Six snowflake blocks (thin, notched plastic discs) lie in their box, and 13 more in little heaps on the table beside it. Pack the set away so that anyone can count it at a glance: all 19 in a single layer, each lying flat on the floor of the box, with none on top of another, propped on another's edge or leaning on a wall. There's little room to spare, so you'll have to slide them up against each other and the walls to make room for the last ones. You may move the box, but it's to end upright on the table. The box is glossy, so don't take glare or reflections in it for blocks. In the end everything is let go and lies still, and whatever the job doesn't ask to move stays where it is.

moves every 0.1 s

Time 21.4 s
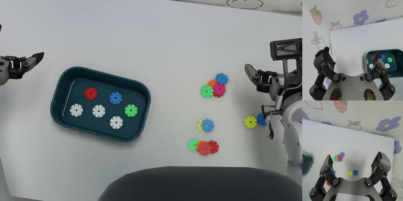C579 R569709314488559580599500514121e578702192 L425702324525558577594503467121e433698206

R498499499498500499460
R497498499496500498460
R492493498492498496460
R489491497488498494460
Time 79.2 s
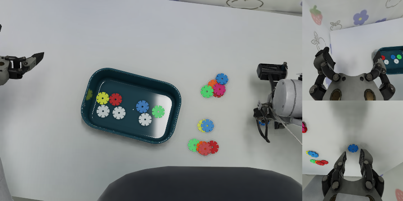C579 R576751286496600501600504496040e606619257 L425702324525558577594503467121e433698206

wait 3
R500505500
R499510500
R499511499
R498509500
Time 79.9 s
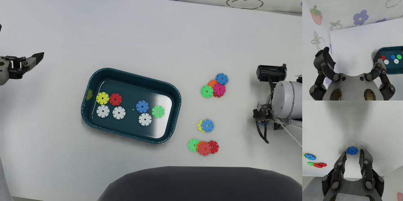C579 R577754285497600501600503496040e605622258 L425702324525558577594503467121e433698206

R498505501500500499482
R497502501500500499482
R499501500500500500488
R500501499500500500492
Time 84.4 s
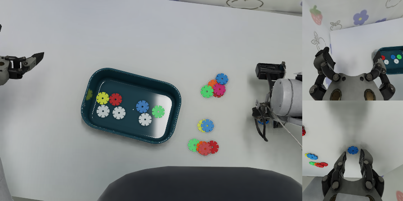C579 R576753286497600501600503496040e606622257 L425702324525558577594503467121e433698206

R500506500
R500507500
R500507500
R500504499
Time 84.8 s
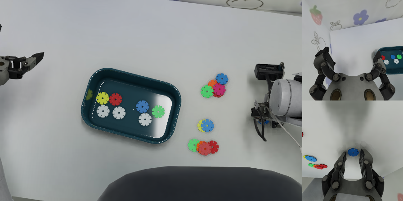C579 R576755287497600501600503496040e605623258 L425702324525558577594503467121e433698206

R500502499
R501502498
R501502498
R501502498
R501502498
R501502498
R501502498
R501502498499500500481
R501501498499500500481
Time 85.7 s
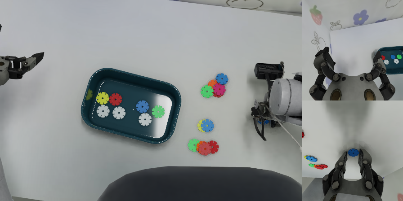C579 R576755287497600501600503496032e605623258 L425702324525558577594503467121e433698206

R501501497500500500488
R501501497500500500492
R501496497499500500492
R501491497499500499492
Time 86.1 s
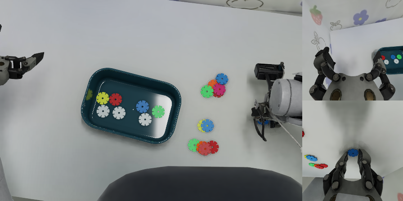C579 R576754287497600501600503496029e606622257 L425702324525558577594503467121e433698206

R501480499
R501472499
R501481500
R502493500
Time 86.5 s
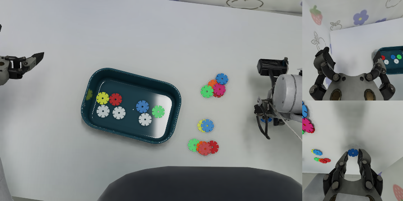C579 R575746287497600502600503496029e607617255 L425702324525558577594503467121e433698206

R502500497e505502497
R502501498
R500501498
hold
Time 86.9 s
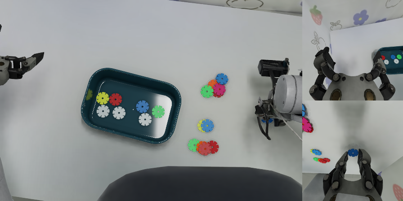C579 R576746287498600501600502496029e608617255 L425702324525558577594503467121e433698206

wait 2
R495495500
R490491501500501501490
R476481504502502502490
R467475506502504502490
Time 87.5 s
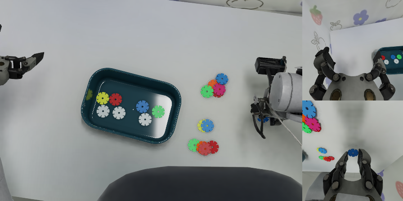C579 R570742287497600502600503493029e607615255 L425702324525558577594503467121e433698206

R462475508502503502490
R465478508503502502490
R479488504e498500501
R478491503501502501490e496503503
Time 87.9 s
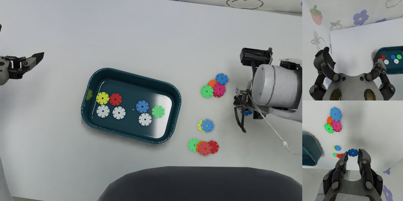C579 R559734290495600505599505489029e605613256 L425702324525558577594503467121e433698206

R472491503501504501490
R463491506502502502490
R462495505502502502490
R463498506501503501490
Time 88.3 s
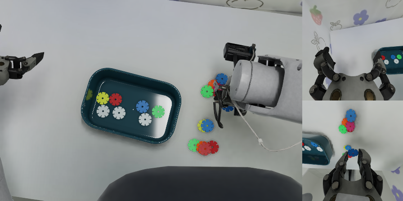C579 R546732293494600507598508484029e600615259 L425702324525558577594503467121e433698206

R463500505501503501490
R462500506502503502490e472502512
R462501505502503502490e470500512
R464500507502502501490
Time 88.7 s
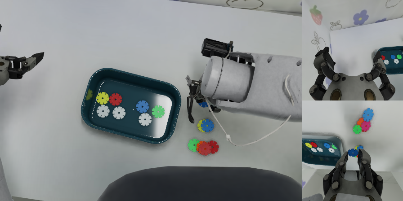C579 R531731296492599510597510479029e591617264 L425702324525558577594503467121e433698206

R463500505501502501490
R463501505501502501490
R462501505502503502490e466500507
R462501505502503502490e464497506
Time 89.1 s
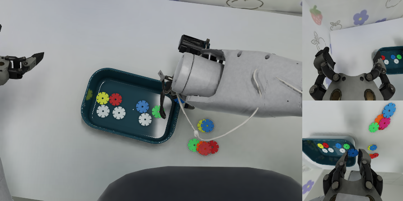C579 R516731298489599512596513475029e580620268 L425702324525558577594503467121e433698206

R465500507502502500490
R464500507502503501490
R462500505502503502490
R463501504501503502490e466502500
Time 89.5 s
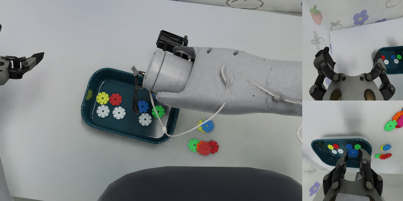C579 R502731301488598515594516470029e568622269 L425702324525558577594503467121e433698206

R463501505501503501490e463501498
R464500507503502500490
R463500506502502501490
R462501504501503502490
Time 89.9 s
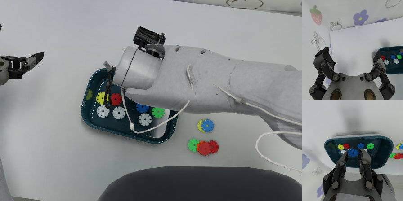C579 R488731305488598517593518467029e556624269 L425702324525558577594503467121e433698206

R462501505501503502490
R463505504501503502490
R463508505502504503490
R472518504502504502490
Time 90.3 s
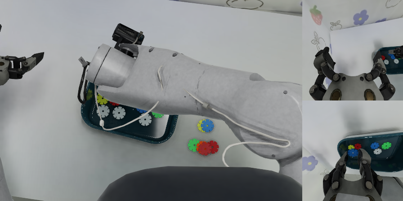C579 R474734308485597521590522462029e545631267 L425702324525558577594503467121e433698206

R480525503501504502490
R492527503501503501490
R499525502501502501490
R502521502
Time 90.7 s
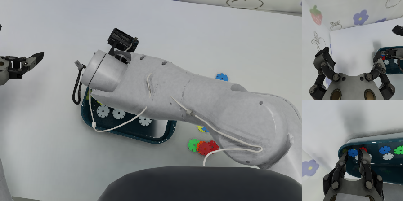C579 R471743309484596523588524459029e541639265 L425702324525558577594503467121e433698206

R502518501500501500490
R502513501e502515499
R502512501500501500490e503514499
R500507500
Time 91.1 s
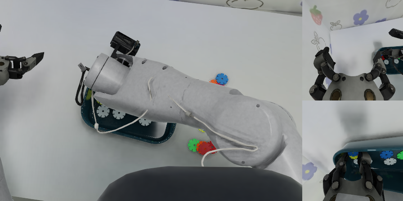C579 R471748310484596523588524458029e541645264 L425702324525558577594503467121e433698206

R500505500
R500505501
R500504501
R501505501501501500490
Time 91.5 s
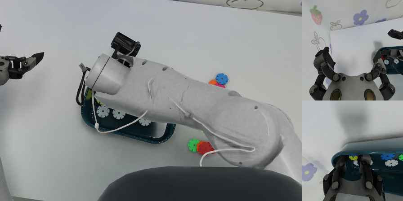C579 R471749310484596523587525458029e540646264 L425702324525558577594503467121e433698206

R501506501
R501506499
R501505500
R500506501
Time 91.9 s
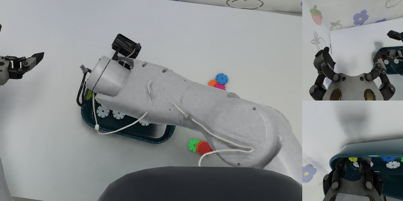C579 R471751310484596524587525457029e540647264 L425702324525558577594503467121e433698206

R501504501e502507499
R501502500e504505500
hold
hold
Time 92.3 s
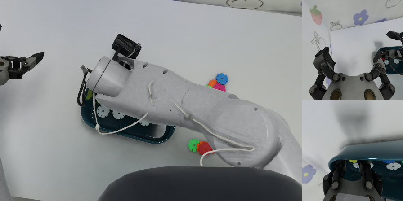C579 R471752310484596524587525457029e540649263 L425702324525558577594503467121e433698206

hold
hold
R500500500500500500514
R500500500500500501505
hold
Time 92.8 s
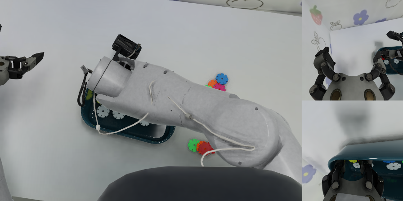C579 R472752310483596524587526457036e541649264 L425702324525558577594503467121e433698206

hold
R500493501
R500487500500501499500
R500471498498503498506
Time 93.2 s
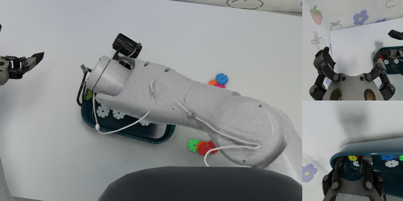C579 R472749309485596523587524456035e542647265 L425702324525558577594503467121e433698206

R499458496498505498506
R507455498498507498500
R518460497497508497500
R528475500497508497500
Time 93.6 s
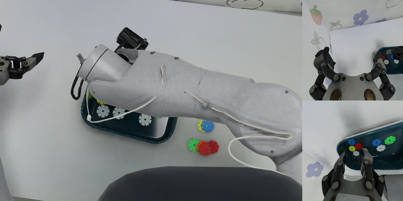C579 R477734307491598520582518446039e548638268 L425702324525558577594503467121e433698206

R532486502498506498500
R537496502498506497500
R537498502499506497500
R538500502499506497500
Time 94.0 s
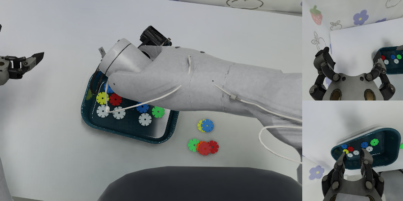C579 R490731307496598518578514439039e558633270 L425702324525558577594503467121e433698206

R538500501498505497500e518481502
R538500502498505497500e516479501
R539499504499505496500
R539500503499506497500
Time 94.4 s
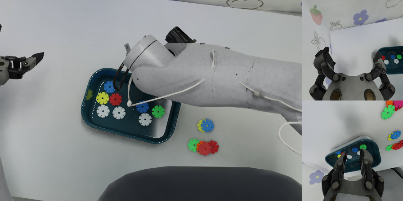C579 R504731307501599515574510433039e565627270 L425702324525558577594503467121e433698206

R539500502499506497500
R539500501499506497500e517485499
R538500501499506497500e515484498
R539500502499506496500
